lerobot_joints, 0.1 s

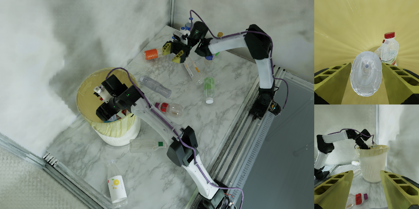R joints 10 118 80 53 -72 18, 473 -84 289, 18 98 9, 98 -18 -6, 57. L joints -7 131 137 -60 -15 0, 571 266 215, 59 18 -79, 2 -98 -21, 62. Camera 128 518 1029, 29 -42 -86, -83 -56 -1
{"right_j1.pos": 10.2, "right_j2.pos": 117.8, "right_j3.pos": 80.3, "right_j4.pos": 52.8, "right_j5.pos": -71.5, "right_j6.pos": 18.2, "right_grip.pos": 62, "left_j1.pos": -7.1, "left_j2.pos": 131.0, "left_j3.pos": 136.8, "left_j4.pos": -59.7, "left_j5.pos": -15.4, "left_j6.pos": -0.5, "left_grip.pos": 67}

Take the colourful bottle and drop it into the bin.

{"right_j1.pos": 10.4, "right_j2.pos": 118.0, "right_j3.pos": 81.0, "right_j4.pos": 53.3, "right_j5.pos": -72.0, "right_j6.pos": 18.5, "right_grip.pos": 62, "left_j1.pos": -6.8, "left_j2.pos": 131.7, "left_j3.pos": 138.8, "left_j4.pos": -60.5, "left_j5.pos": -15.8, "left_j6.pos": -0.5, "left_grip.pos": 87}
